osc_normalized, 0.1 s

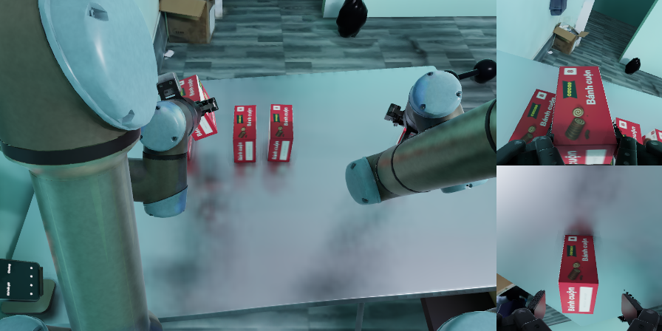R 525 -395 164, 51 -28 -81, 49 87 0, 84. L 563 124 193, 77 -5 -63, 17 -95 28, 57. Camera -107 -5 859, 60 0 -80, 0 -100 -1

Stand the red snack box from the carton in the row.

[0.001, -0.010, 0.001, -0.003, 0.007, -0.004, -0.92, 0.026, -0.049, -0.131, 0.104, -0.028, -0.060, 0.63]
